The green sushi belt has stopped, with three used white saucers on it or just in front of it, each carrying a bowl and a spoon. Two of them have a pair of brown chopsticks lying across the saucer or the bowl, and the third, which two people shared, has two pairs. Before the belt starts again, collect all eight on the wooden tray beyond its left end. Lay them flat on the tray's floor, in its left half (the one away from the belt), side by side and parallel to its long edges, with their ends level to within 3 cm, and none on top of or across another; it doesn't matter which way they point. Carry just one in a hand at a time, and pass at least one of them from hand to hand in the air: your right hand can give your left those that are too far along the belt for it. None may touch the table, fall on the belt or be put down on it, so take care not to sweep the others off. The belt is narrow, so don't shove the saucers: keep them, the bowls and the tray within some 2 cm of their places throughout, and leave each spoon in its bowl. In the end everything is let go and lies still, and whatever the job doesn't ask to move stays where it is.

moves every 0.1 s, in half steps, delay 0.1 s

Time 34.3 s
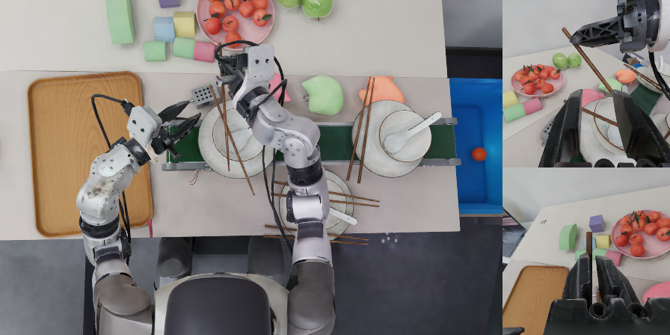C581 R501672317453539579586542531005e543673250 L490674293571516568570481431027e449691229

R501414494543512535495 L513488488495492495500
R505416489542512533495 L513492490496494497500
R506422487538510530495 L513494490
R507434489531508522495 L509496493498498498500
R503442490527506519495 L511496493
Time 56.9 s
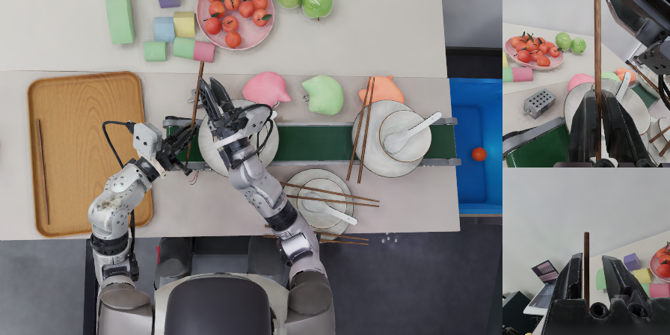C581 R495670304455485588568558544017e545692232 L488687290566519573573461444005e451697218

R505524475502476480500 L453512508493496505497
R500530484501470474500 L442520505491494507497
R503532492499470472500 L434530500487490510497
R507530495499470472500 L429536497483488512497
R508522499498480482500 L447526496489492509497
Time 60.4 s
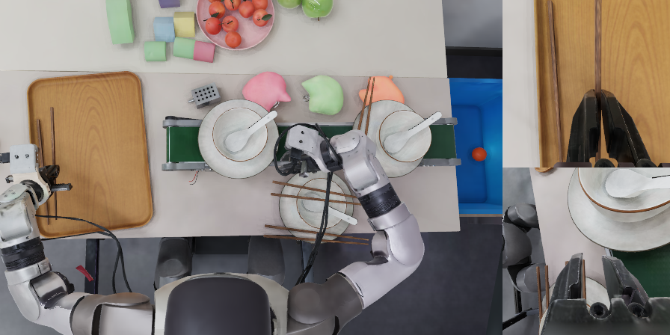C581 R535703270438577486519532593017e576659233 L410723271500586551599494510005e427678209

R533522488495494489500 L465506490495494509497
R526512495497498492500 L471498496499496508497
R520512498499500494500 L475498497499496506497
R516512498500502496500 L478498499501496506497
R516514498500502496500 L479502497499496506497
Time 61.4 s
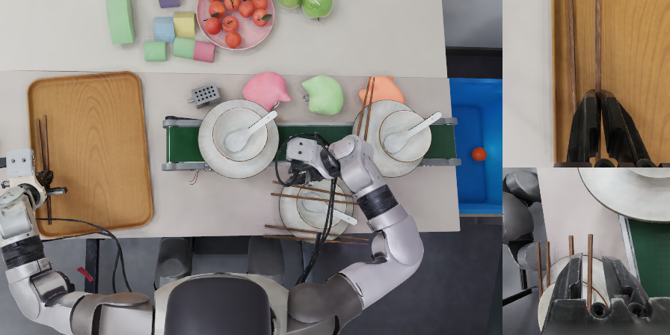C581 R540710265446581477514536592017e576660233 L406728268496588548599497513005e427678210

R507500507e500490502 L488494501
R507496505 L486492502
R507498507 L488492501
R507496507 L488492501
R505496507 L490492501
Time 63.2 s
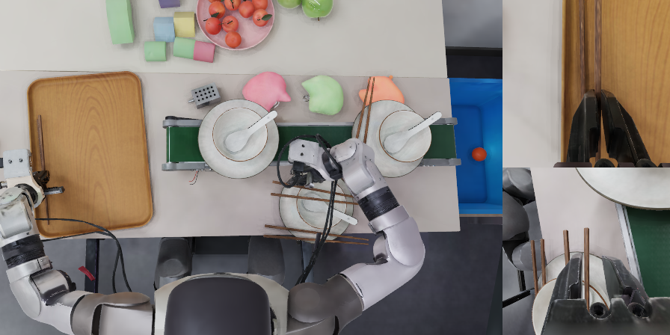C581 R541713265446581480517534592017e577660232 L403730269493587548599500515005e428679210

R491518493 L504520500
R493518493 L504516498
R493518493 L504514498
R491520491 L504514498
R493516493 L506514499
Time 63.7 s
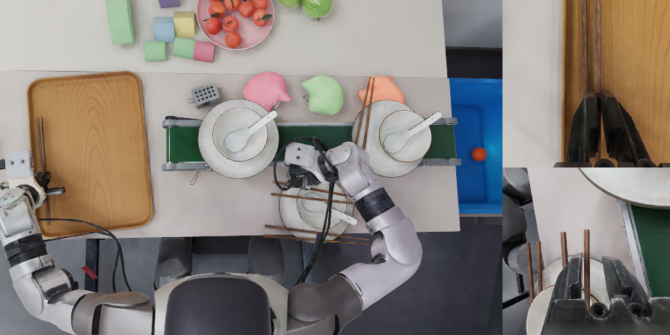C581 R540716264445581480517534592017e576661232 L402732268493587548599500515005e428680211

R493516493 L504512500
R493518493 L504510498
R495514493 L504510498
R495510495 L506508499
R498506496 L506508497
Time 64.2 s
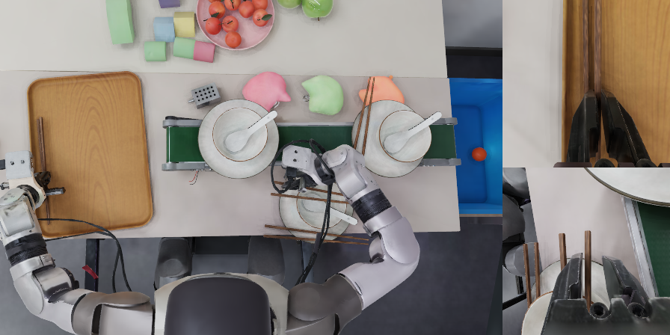C581 R539719264445581480517534593017e576663232 L402733268493587548599500515005e428680211

R498506496502496498482 L506506499498502498514
R498504496502496498482 L506506499498502498505
R498504496500498498494 L506506497
R500504496500498498495 L502504498
R500504498500500498495
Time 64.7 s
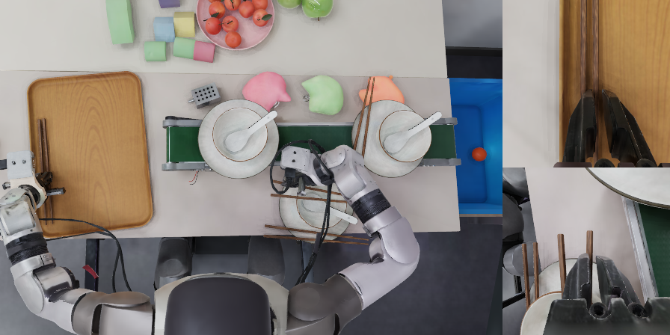C581 R538719264446582480516533593005e576663232 L403733268494588548599499514008e429680212

hold
hold
hold
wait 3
R500480498 L500488500
R500460500 L500476500
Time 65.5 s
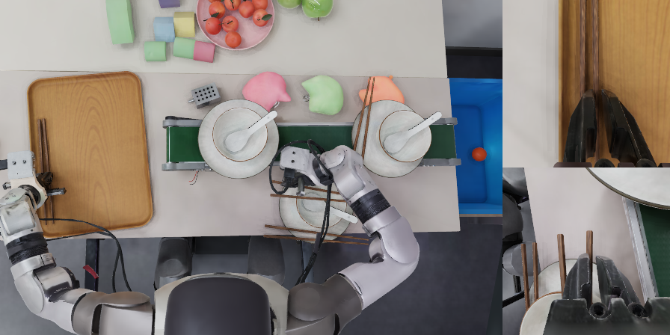C581 R539719263447582480516533593005e576662232 L403734268494588547599499514007e428680211

R491438507503508508495 L508464503502502498500
R478424519508514515495 L515454508505504495500
R467424528513524521495 L532454512509506491500
R460428537515530522495 L544456515511508489500
R457432542515534526495 L561458519516512484519
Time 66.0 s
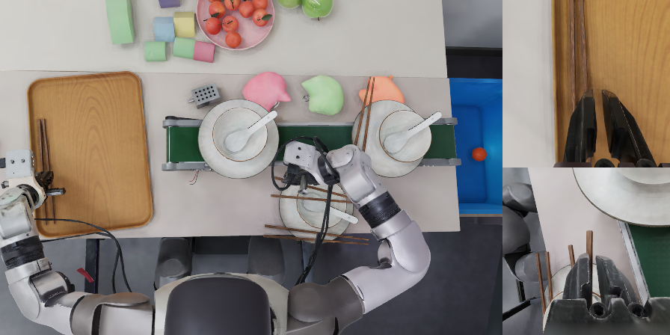C581 R536708265441580488524532592005e578658230 L407727269498587549599496511007e427679209

R457436542515536526495 L571462521518514480519
R457438544515536526495 L579464520517516478511
R455438544517536526495 L581464520517516478500
R453442544517536526495 L583464516517516478500
R449444545515536526495 L582462514519516477500
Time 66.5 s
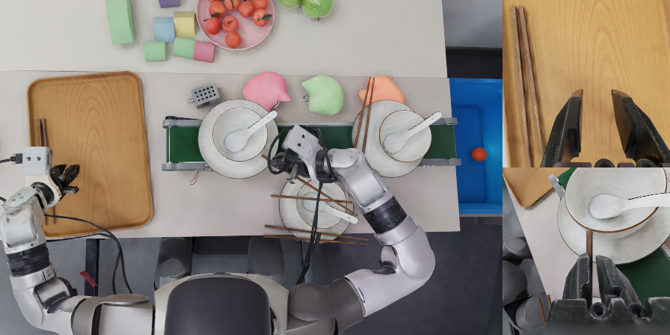C581 R528698274430570514544528585005e579657229 L422720272516580558598481499026e428681206

R464458533510524519495 L554472509512510486500
R464462531510522519495 L553470507512510486500
R460462537513528521495 L563468506514512482500
R465466528510522519495 L553472506512510484500
R465462530511524521495 L555472503512510486500
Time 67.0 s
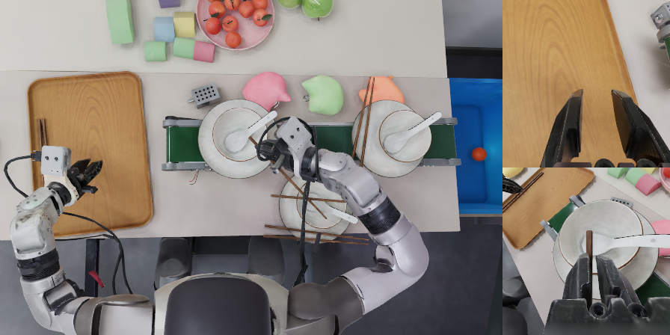C581 R519693281427559535559529575005e578661230 L437714274532570564594469486026e431684205

R460460537513530523495 L565468502512512484500
R465464528510522519495 L555472501510510487500
R467462530510524519495 L554470499510512487500
R464462535511530521495e478540515 L565464502514514482500
R465464527508524519495e477538513 L555470501512512484500
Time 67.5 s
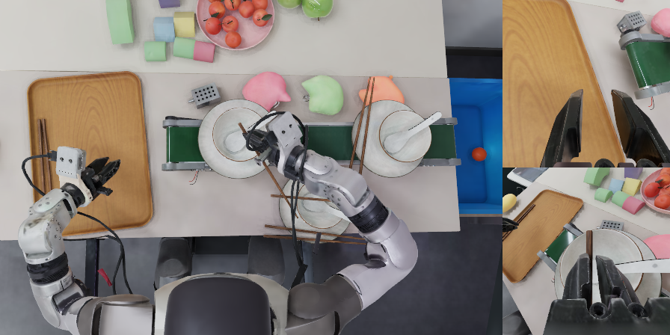C581 R512689286430549551569532565005e575666232 L448709274544562566589461477026e434688205

R471464528508528517495 L558466499512512484500
R472462532508532517495 L566462498514512484500
R472464522508524517495 L556468497512512486500
R475468523506526517495 L558466495512512486500e506506497
R469468526506532519495 L566462494514514484500e508506497
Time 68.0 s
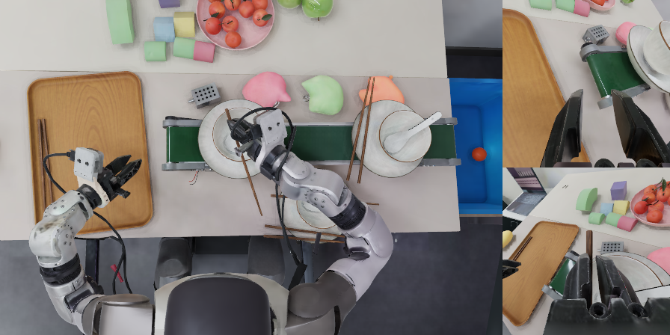C581 R506686291437541566578537551005e568674235 L459703274553551567584456468026e438691205

R472472520506524515495 L560468493510514485500
R479472523508528513495 L561468490510514485500
R475472525508532515495e445536513 L569462489512514482500
R474474517506524515495e451532510 L559468491510514485500
R484474520506526513495 L553470489508514487500e506504501
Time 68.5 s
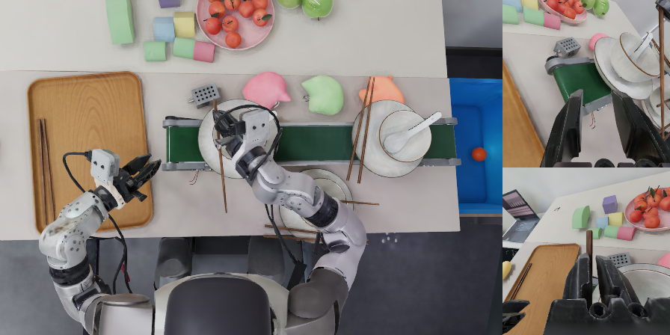C581 R497683294447533578581545537005e559681238 L471696273564539567575450457026e440693205

R493478523505530511495 L551472490508512487500e504502500
R482478518506528513495 L553470489510512487500
R488480516505524509495 L547474488508510487500
R489482511505520509495 L541480489505510489500
R491482509503516508495 L535482490505510491500
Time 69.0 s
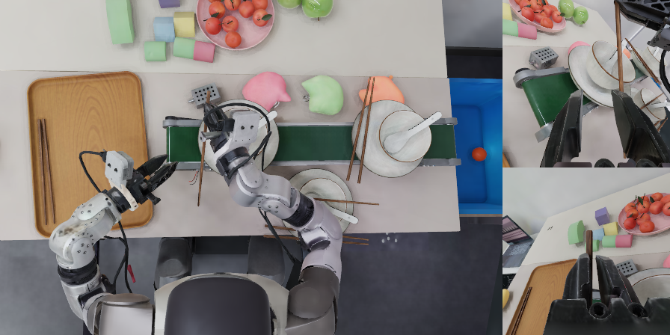C581 R495681297460530586584549522005e551685239 L479692272569531565570448450026e442694206

R491482507503512508495 L531484492505508493500
R493484505505506505495 L523488493503506494500
R496488502504502503495 L520492498501506496500
R496488502 L520496502501506496500
R496488500 L523498505500504496500
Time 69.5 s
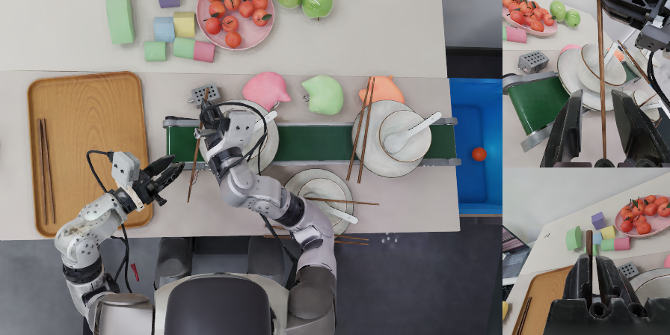C581 R494681298465529589585551517005e548686240 L483690272572528564567448447026e444695207

R496488500 L521502507
R496488500 L517500504
R496490500 L512502499
R498494500 L508500497
L510498497
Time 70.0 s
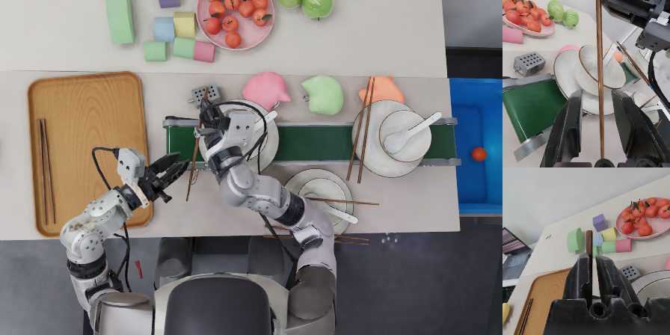C581 R494679298465528589584551517005e547686240 L484690273572528564567448448026e445696208

L510498497
L510498497
L508498497
L504496498
L504496500
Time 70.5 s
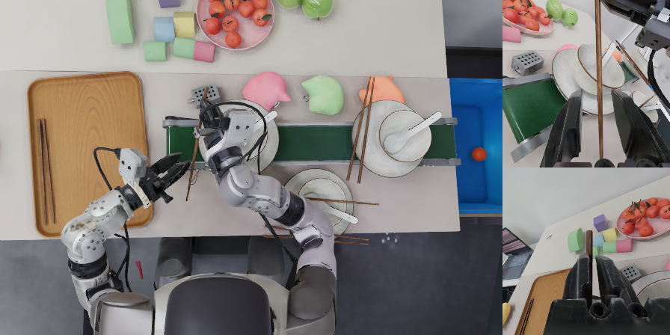C581 R493679298464528589584551518005e547686240 L485690273572528563566447447026e445696208

L502496500
hold
hold
hold
L509504505
L515506510
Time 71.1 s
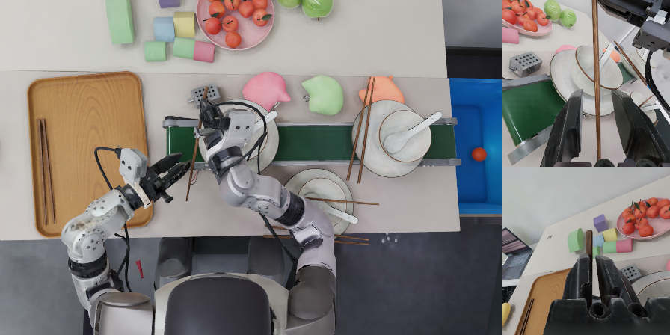C581 R494679298464527589584552518005e547686240 L486690273573527563566447446026e445696209

L516510514
L507508511
L507508509
L509506509
L511506511
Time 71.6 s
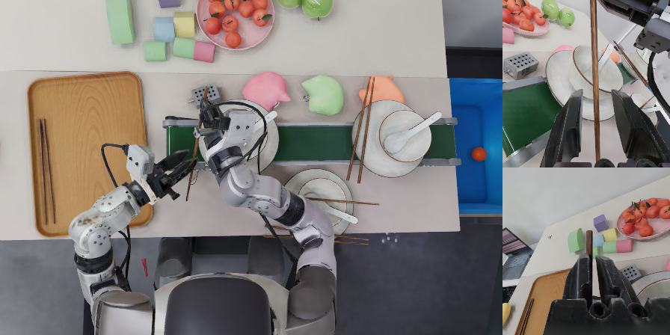C581 R494679298464527589584552518005e547686240 L488691275573527562565447446026e447697210

L512506513
L509506511
L505506507
L502504504
L500502502500500502474
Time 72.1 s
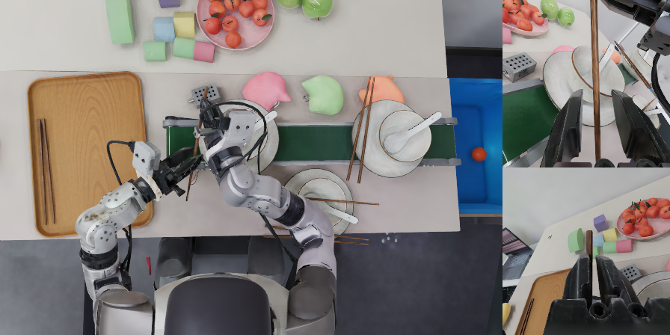C581 R494679298464527589584552518005e547686240 L491692276573527563565447446026e448697212

L498502502502500502474
L498502502502500500488
hold
hold
hold
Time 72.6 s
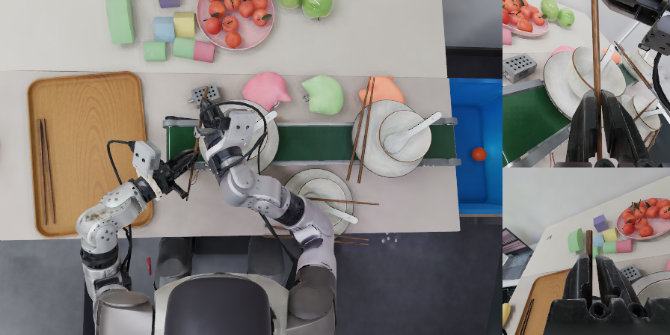C581 R494679299465527589584552517005e547686240 L491692277573527563565447446005e448697212

hold
hold
hold
hold
R500500498500500500514
R500500498500500500512
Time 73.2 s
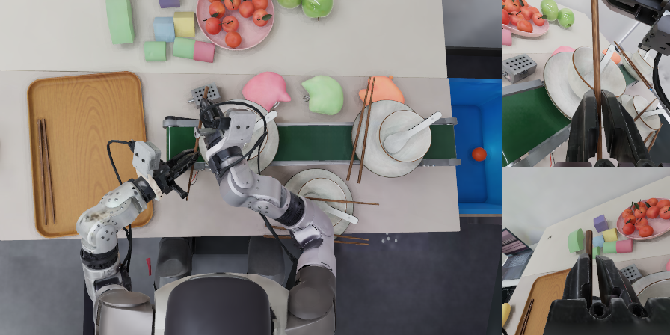C581 R494679299464527589584552518007e547686240 L491692277573526563565447446005e448697211

R500500500500500500508
hold
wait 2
R506500487 L489502505498498502496
R515496474 L479506513
R534500464497504492500 L454516516495496507496
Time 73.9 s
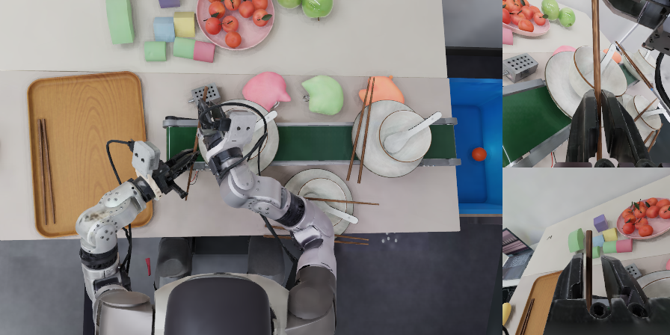C581 R495679297465527590584552517016e549686239 L489693277573528563566447447005e447697211

R552508463494506487500 L436522518493492511496
R543506474497504490500 L447516515495492509496
R548514482494504487500 L447518509493490509496
R559522489494508483500 L436526504490486513496
R573530489491510477500 L422532504488484518496
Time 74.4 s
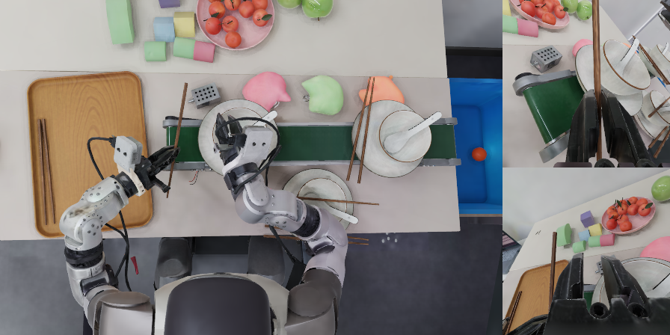C581 R504681291471533590589545512016e555686235 L478698279567537564572449453005e442694211

R545518492494506487500 L446520503491488511496
R547518490494506485500 L444520503491488511496
R559524487492508481500 L436524502490486515496
R575530485489510475500 L419530500486484520496
R549516490494508485500 L444518501492488513496
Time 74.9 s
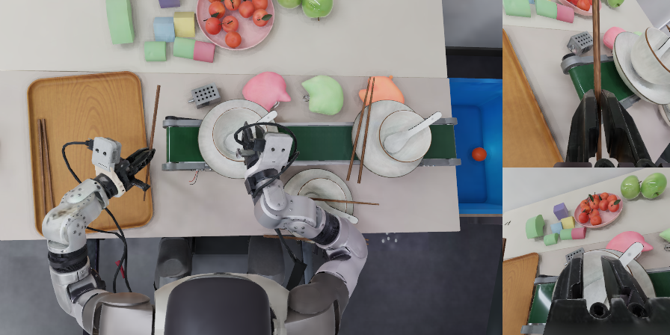C581 R519688288483543588595529504016e565683230 L463705279555551566583456466005e437690209

R549514490494508485500 L441518499492488513496
R561520486492510481500 L431520498490486515496
R574524483489510475500 L417526496486482520496
R574522481489510475500 L415524494486480520496
R574520479489510475500 L412524493484480520496
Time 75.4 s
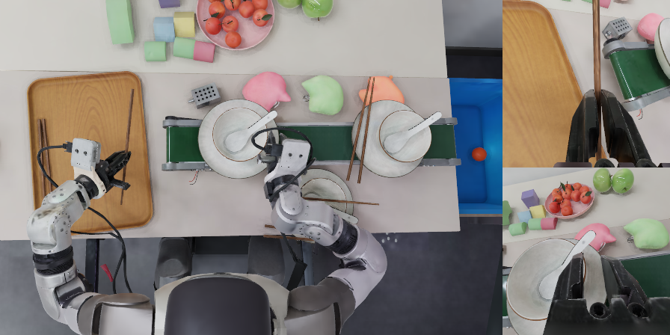C581 R532692285496551586599514496016e572679225 L450711278542564565590463478005e432686207

R572518479491512477500 L414522492486482520496
R572516479491512477500e524480467 L412520491486482520496
R572514477489512475500 L412520487487480522496
R570512479489510475500 L416518486487482522496
R572510477489510473500 L415518484487482522496
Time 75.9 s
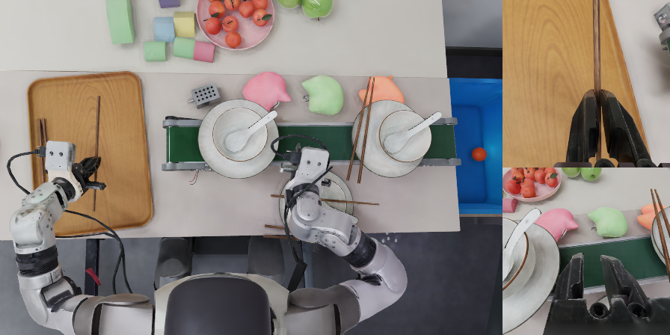C581 R547697280512558581599496488016e578674218 L433716275523577560597476493005e429681207

R573510475489512475500 L411516485487480522496
R567506476489512475500 L417514482486480520496
R562506478489510477500 L423514483488482520496
R556504481489508479500 L432514486490484519496
R552504481492508483500 L438512490492488517496
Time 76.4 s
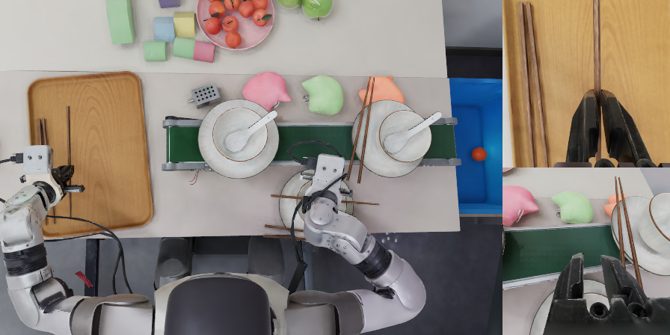C581 R559699275527561575596479483016e581668213 L419721271507584553599488506005e427678207

R543504487494508487500 L449506492494490515496
R533502492497508488500 L459500497497492510496
R530500498497506490500 L472502499499494508496
R532502498497506490500 L474504501501494508496
R530506498497504490500 L478504501501496506496
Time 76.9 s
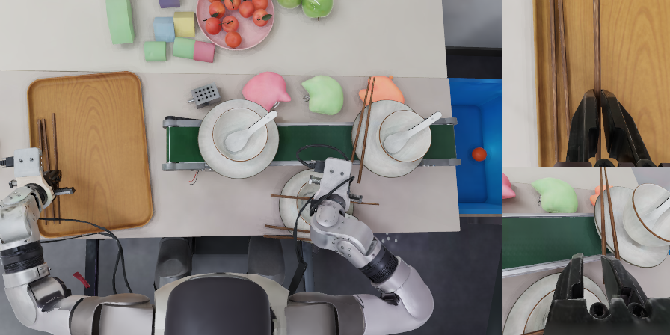C581 R565700272534563570594471481016e582665211 L411725268498588548599496511005e427677208

R528506499499504490500 L480506502501496506496
R528504499499504490500 L482506502500496504496
R528504499497504490500 L480506502503496506496
R524504499497504492500 L484504502502496504496
R520502500499504494500 L488500503
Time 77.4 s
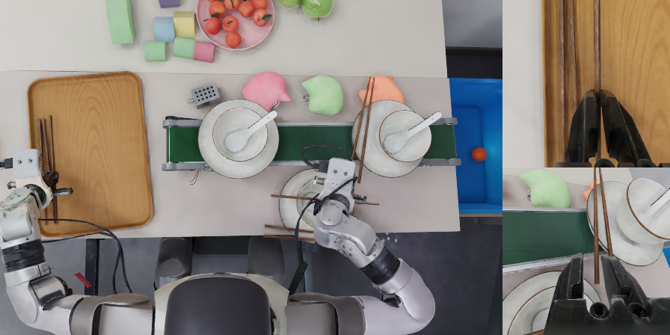C581 R568702272536563569593468480016e583664210 L409728268495588548599499513005e427678208

R516500498499504494500 L490498501
R514500498 L490494503
R512498499 L492492503
R512498499 L492492503
R510498499 L492494503
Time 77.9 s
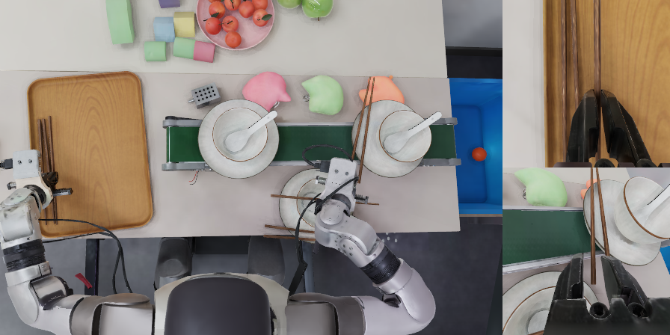C581 R569702271538562568592467479016e583664210 L408728268495588548599499513005e427678208

R508498499 L494496503
R504498501 L496496502
L498496502
hold
hold
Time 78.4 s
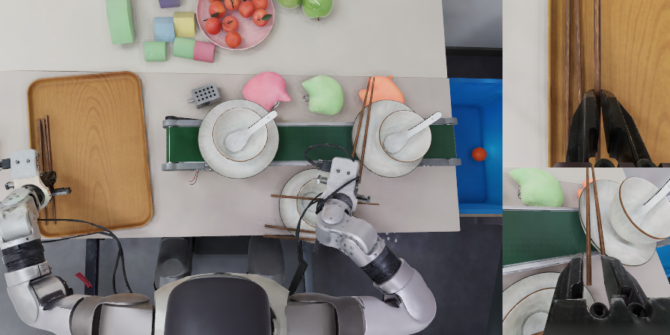C581 R570702271539562568591465479016e583664210 L407727268494587548599499514005e427678208

hold
R502504502 L500504500
R504508503 L500508500
R509514507 L498516500
R509520507 L500524500
R511524509 L502528500
R511524509 L502526498
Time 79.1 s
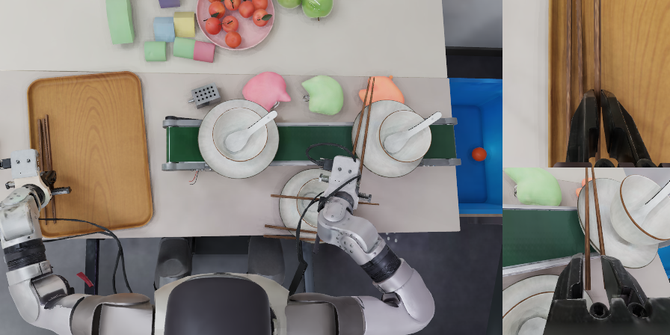C581 R572704273539562568591465479016e582665210 L407730269493587549599499514005e427679209

R507518507 L502520498
R505514505 L502514498
R503514506 L502512498
R505514507 L502512498
R503512506 L502512498
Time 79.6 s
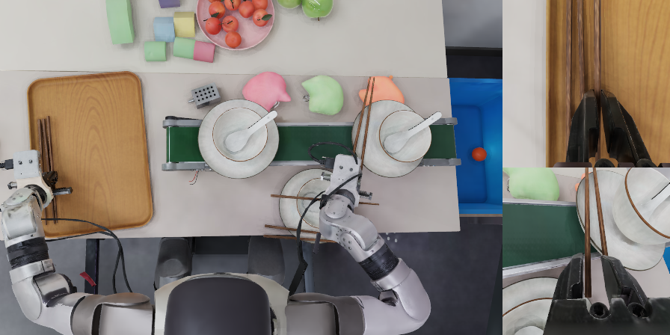C581 R574708274540562567591465479016e582667209 L406732269493587549599500514005e428679209

R503510508 L502510498
R503512508 L502510498
R503510506 L502510498
R500504504 L502508498
R496502502 L504506498
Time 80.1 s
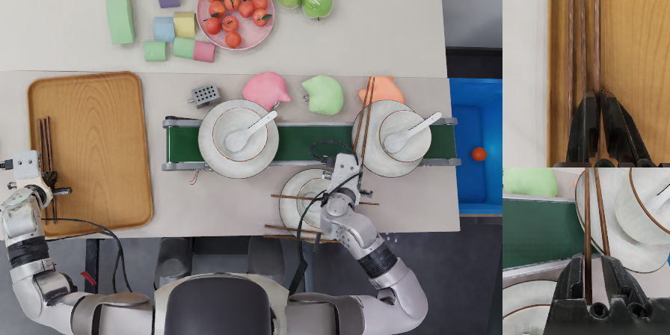C581 R575710275540562568591465479016e582668209 L406733269493587549599500514005e428680209

R496502502502500502484 L504506498498502498514
R496500502502500502484 L504506498498502500505
R496498502502500502495 L504506498
R496500500500500502495
R498500500500500502495 L502502498
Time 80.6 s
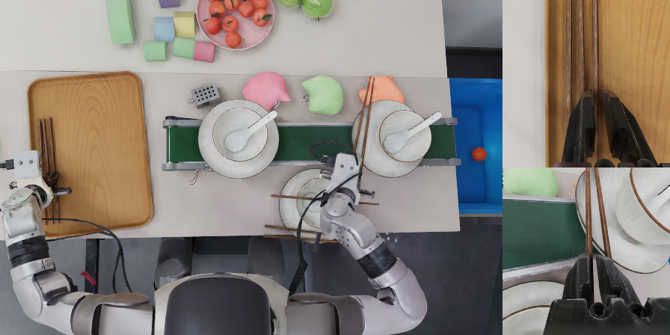C581 R575711275540562568591465478006e581668209 L406733269494587548599499514008e428680210

L502502498
hold
hold
hold
hold
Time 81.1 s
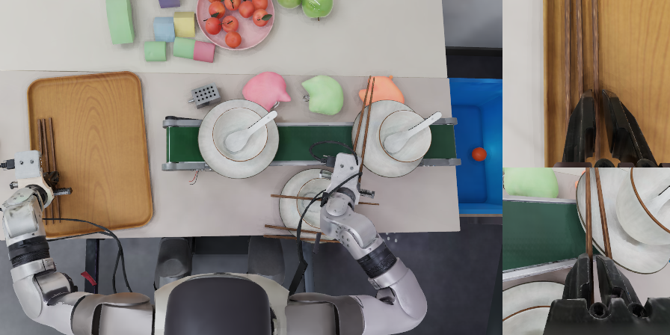C581 R575710275539562568591466478006e581668209 L406733269494587548599500513008e428680210

hold
hold
R496480500 L502482502
R494458503502498500495 L504462503502500498500
R471442514507494505495 L525440519509502489500
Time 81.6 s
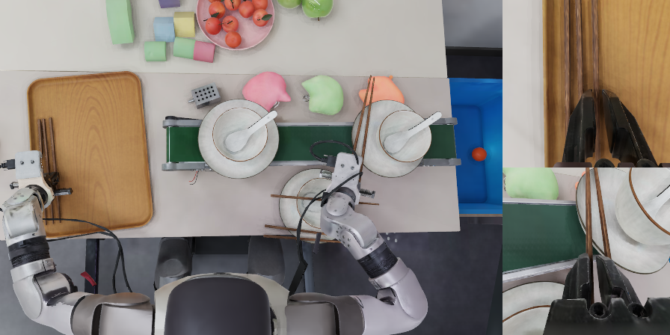C581 R575708275539562568592466478006e582668210 L407732268494588547599500513008e428679210

R449438525511490511495 L541426535516502482500
R431452529512486517495 L556432543519504477518
R429468527512486517495 L558438547521506477518
R427478527512486517495 L560444549521506477510
R450490516507490509495 L545462535514504482500
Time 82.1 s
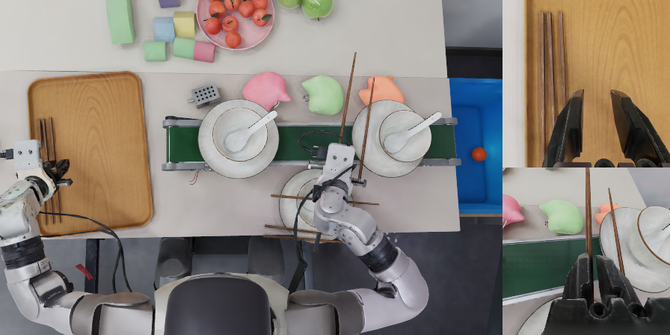C581 R561697282525557578597480484006e581668216 L417719276507582557598485509025e427678211

R449490514507490509495 L546462533514504480500
R440486520510488513495 L551456536518504480500
R425480525512486517495 L562448543521506475500
R450486516509490509495 L546458533516506482500
R450486516509490509495 L546456531514506482500
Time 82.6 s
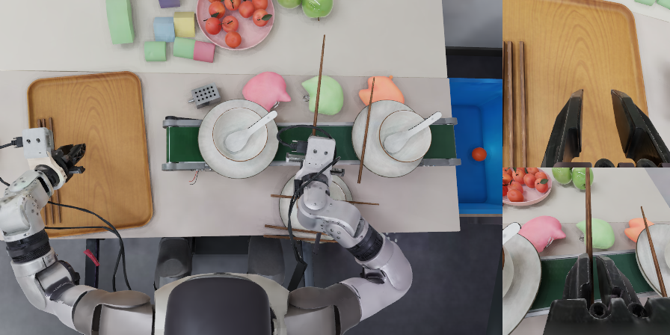C581 R547693286511554584599492492006e577673222 L427711283520573565595470504025e429681214

R442482519511490511495 L555452534516506480500
R425476525514486514495e463532539 L565444538519508475500
R450484518509492509495 L548456528516506482500
R452486516509492507495 L546454527514506482500
R442484517511490509495 L554448532516506480500
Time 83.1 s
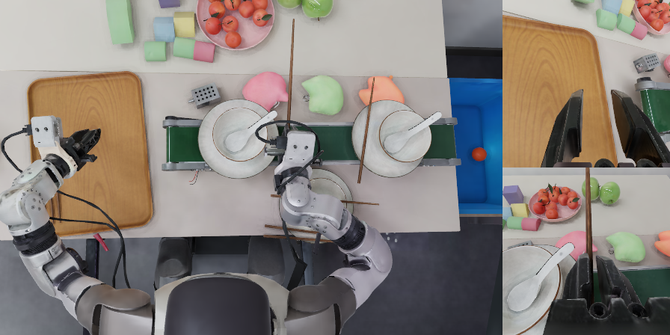C581 R534690290499548588600502499006e571678228 L437703290531563571591459498025e432682219

R426480519514488512495 L565438536519508475500e509500525
R447486515511492509495 L549454524514508482500e501494512
R445484513511490509495 L549450524514508480500
R435482514511488511495 L556442529515508478500
R419478516514486512495 L564434532517510476500
